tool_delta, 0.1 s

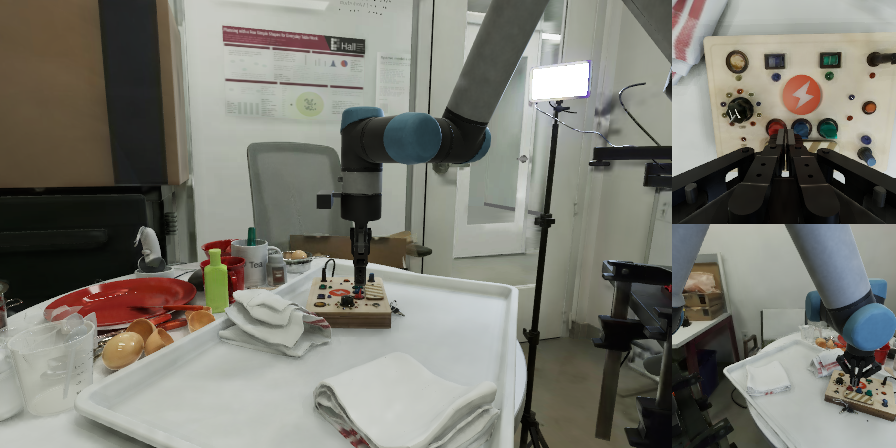R 46 221 720, 0 100 -1, 4 1 100, 1. Camera 296, 0 17 99, 100 0 0

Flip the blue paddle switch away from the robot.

R494508497499501500499
